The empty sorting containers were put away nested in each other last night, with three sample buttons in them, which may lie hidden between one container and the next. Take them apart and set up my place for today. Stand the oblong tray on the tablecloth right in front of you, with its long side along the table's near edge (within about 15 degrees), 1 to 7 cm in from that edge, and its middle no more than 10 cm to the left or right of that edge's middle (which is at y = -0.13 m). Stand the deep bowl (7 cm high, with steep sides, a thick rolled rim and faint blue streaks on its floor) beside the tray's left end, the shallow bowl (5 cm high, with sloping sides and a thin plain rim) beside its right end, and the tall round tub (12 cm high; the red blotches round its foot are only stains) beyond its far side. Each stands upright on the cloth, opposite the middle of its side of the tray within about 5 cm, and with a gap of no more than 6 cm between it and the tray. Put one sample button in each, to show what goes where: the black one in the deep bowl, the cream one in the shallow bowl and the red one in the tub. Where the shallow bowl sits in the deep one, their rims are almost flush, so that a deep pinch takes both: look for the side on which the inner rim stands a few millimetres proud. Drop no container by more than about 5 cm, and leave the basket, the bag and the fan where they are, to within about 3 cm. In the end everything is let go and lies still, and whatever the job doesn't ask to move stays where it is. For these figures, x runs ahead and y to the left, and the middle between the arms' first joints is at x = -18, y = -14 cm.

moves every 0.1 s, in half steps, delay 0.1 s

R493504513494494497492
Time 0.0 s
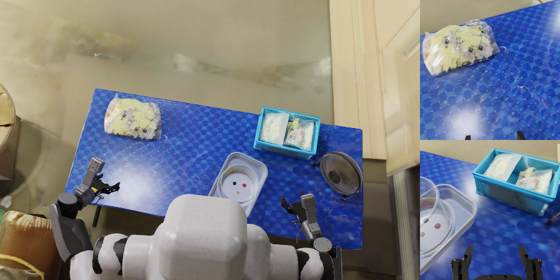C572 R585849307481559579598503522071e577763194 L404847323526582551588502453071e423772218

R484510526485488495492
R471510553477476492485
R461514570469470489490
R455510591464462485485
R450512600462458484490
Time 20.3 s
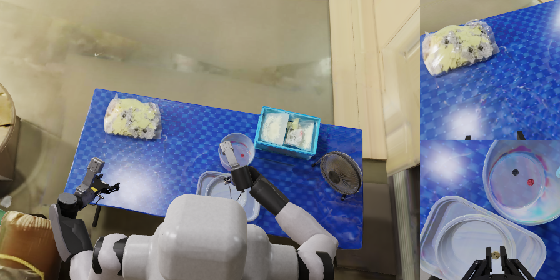C572 R525856322494598517595500532012e586778258 L404847323526582551588502453071e423772218

R474576424498478498490e510494501
R482590464498492500490e490500519
R496582504
R497568510
R497546512
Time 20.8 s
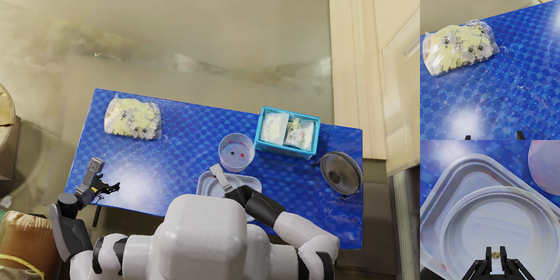C572 R520875309492598515590501544012e587778257 L404847323526582551588502453071e423772218

R499532510
R499516506500500498514
R500506504500500498512
R498500504500500500510
R500500504
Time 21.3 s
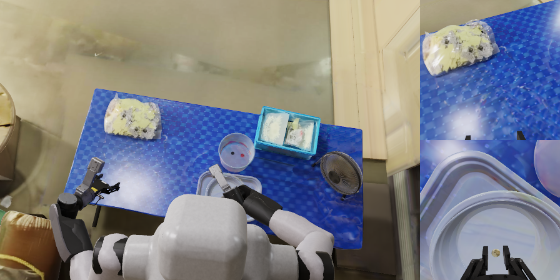C572 R519881310493599515590500544023e584779260 L404847323526582551588502453071e423772218

R500498504
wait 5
R502476498
R503454494
R503426488
R502408480
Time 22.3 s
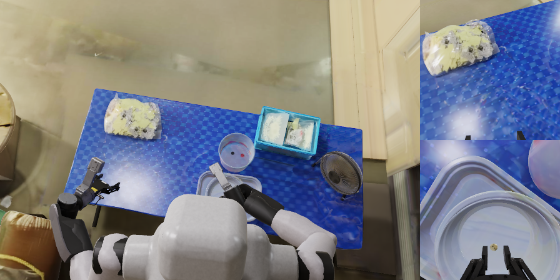C572 R520874309493599515590500544023e585778259 L404847323526582551588502453071e423772218

R479414468496484496500
R457430456491468489500
R431454449488456485500
R416470446486450483500e437502577
R440502464491468489500e464488582
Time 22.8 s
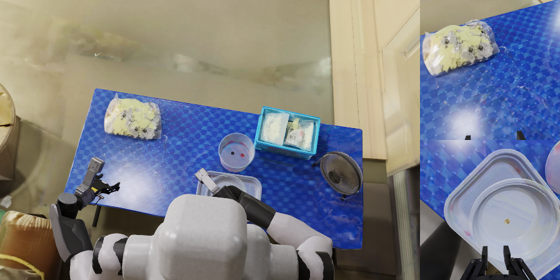C572 R512858298500600505577497564023e582780257 L404847323526582551588502453071e423772218

R482526506503486494500
R503524506
R500508498
hold
Re499496510
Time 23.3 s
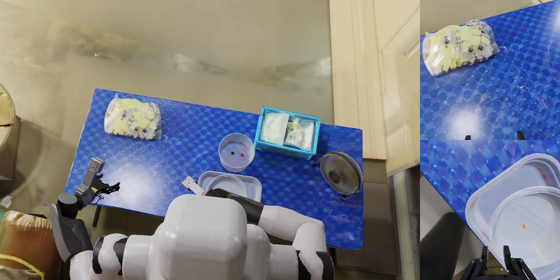C572 R507860296503600504569495572023e578778267 L404847323526582551588502453071e423772218

Re501496510
R502502504
hold
hold
hold
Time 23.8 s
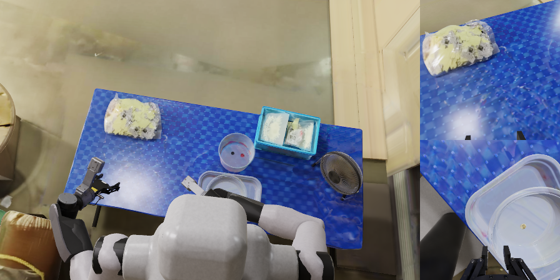C572 R507861296503600504569495572023e578778268 L404847323526582551588502453071e423772218

hold
R500514502
R500528502
R500534504
R498536504e494484541
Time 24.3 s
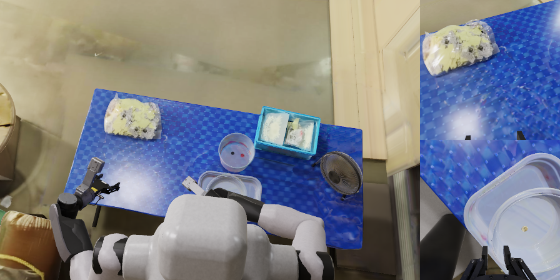C572 R507864296503600504570495572023e578777269 L404847323526582551588502453071e423772218

R500530504e497480547
R505520514
R501518508
R498518502
R500510500500500500477e494488523
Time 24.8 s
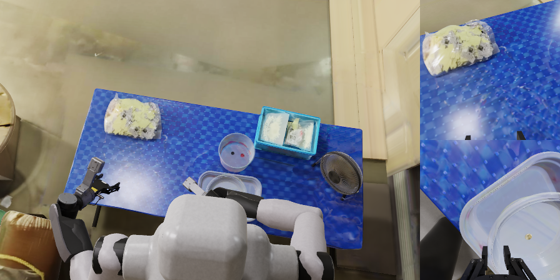C572 R507871297503600504570495572023e577775275 L404847323526582551588502453071e423772218

R500504500500500500477e497486528
R501498508502498498488
R498500504502498500495
hold
hold
